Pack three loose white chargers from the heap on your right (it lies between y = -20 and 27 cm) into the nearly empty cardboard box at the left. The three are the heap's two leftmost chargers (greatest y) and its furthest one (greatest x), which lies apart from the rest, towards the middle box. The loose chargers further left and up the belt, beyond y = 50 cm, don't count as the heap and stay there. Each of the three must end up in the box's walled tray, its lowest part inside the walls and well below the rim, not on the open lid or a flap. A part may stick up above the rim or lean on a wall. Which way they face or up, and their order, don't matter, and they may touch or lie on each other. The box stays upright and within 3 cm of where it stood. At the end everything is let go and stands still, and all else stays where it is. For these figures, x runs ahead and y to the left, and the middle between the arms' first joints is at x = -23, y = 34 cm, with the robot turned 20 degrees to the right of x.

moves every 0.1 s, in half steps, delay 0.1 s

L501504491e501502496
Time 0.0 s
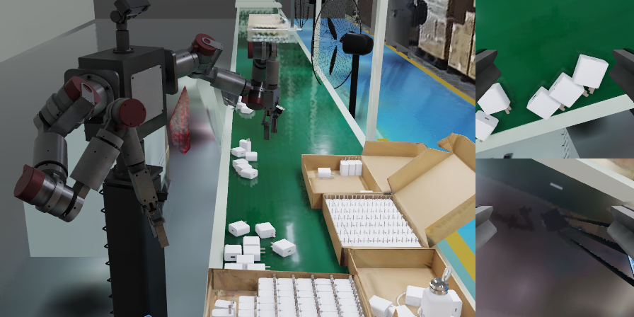C520 R452679570527596489535480408082e402635540 L530678792499600501465500406081e519632836

L500518464499502503500e503506480
L501530425494504502500e510512461
L501544389492506503500e511518441
L500556360490508501500e511522422
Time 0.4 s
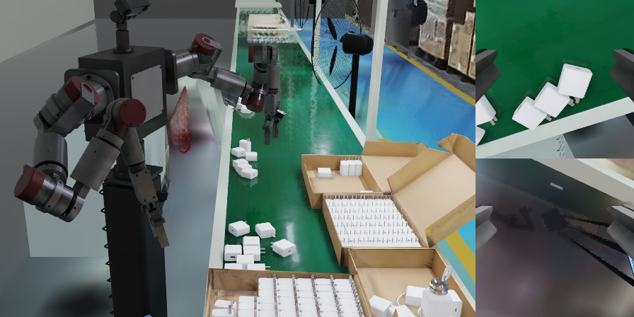C520 R452679570527596489535480408082e402635540 L531683778499600497463497407081e520633828

L495562334489510498500e509522406
L488566315488516491500e504520391
L482566303488520485500e496518381
L471564292487524481500e488514375
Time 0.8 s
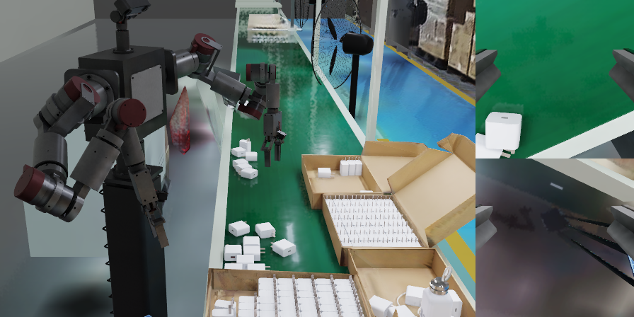C520 R452679570527596489535480408082e402635540 L530696741505599488454491412081e521637807

L461556287484530478500e477508374
L449544289482534472500e468504378
L435530296481538469500e459500383
L422516309481542469500e453496391
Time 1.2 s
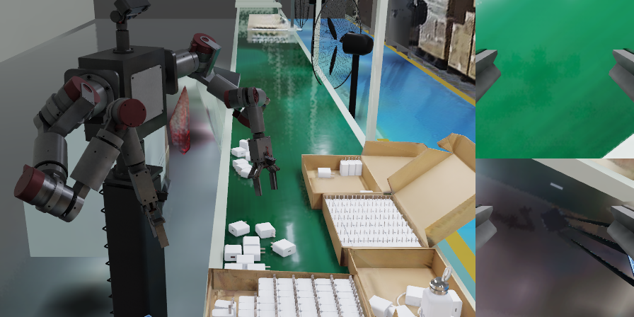C520 R452679570527596489535480408082e402635540 L522705697519594472433492426081e516637783

L416504328481542471500e450494405
L414496352483538474500e451494420
L418492380484532478500e457494437
L434492413488526483500e467494454
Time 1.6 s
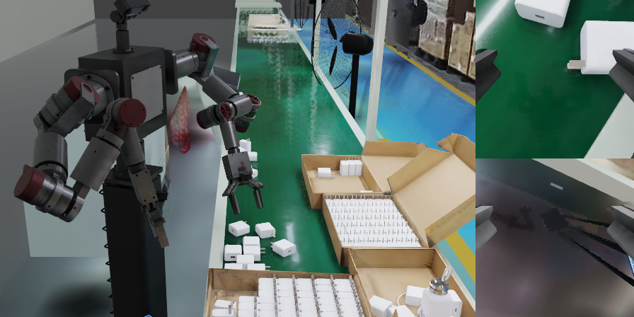C520 R452679570527596489535480408082e402635540 L505704665527584454415498447081e507636767

L458496451494516489500e481496475
L483500483499506496500e492500490
L496504499
L499506503
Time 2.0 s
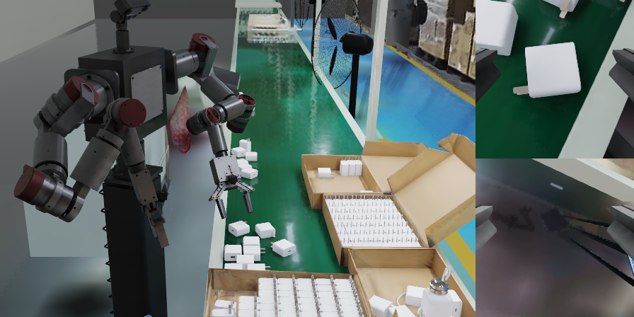C520 R452679570527596489535480408082e402635540 L500703659527582449411500453081e503635762

L501506502
L501504502
L499504504
L499504503
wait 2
L502508499500494500500
L504514499500488500500
L501516497500486500500
L501514497500488500500
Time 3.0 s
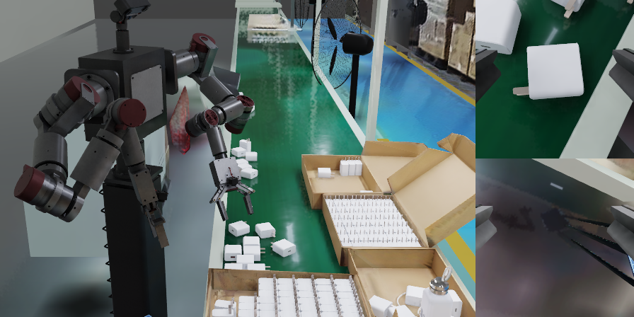C520 R452679570527596489535480408082e402635540 L501705659530582451414500448081e502636761

L499512498500490500500
L499508498500494500500e498488488
L499508498e504486492
L503504497
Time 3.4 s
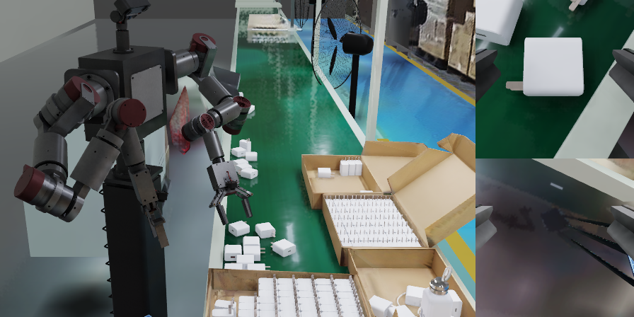C520 R452679570527596489535480408082e402635540 L501708658533582453417500443081e500636758

L503506497
L501508497
L501508497
L501506497
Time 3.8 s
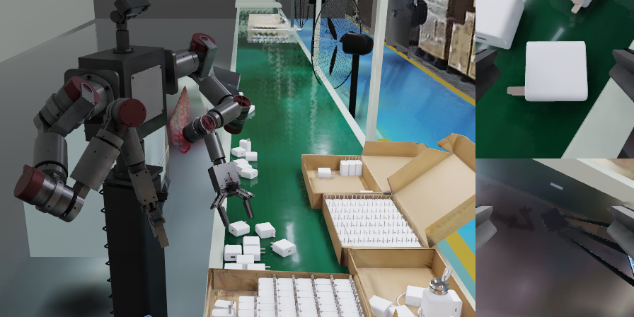C520 R452679570527596489535480408082e402635540 L502709658533582453418500443081e500635758

L500506500e505488496
L500506500e507486495
L506502498
L501504497
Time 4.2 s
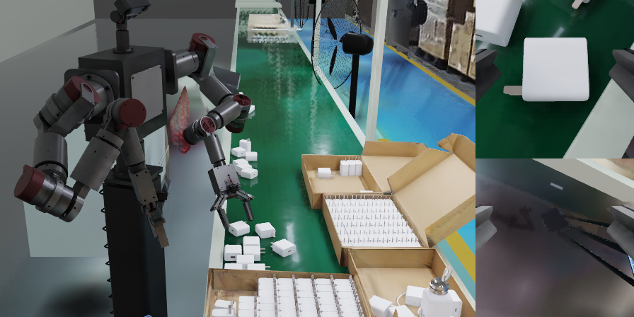C520 R452679570527596489535480408082e402635540 L502710658533582453418500443081e500634758

L499504498
L500504500
L500504500
L502506499
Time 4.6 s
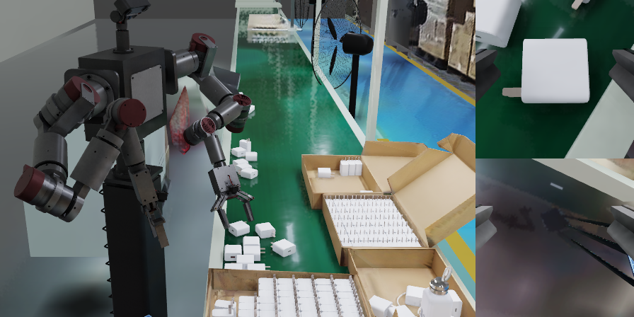C520 R452679570527596489535480408082e402635540 L502711658533582453418500443081e500634757

L501506497e504488494
L499506498e504486494
L503502497
hold
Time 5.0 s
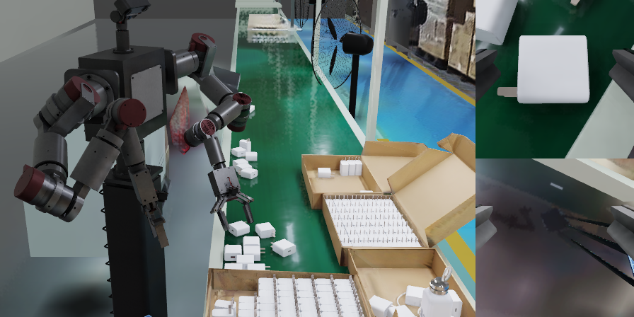C520 R452679570527596489535480408082e402635540 L502712657533582453417500444081e500633757

L500500500500500500460
L500500500500500500460
L500500500500500500460
L500500500500500500460
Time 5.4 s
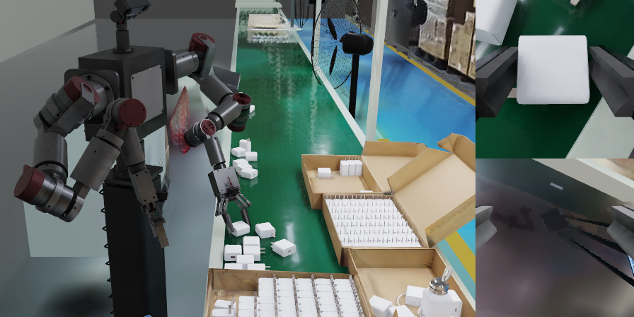C520 R452679570527596489535480408082e402635540 L502712657533582453418500443048e500633757

L500500500500500500460
L500500500500500500460
L500500500500500500460
hold
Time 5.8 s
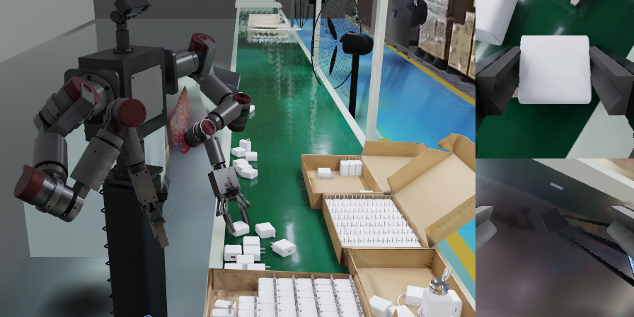C520 R452679570527596489535480408082e402635540 L502712657533582453418500443048e501632757

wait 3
L501472502
L503444501
L513412508500490500490
L525394517499480498490
L518432509499486498490
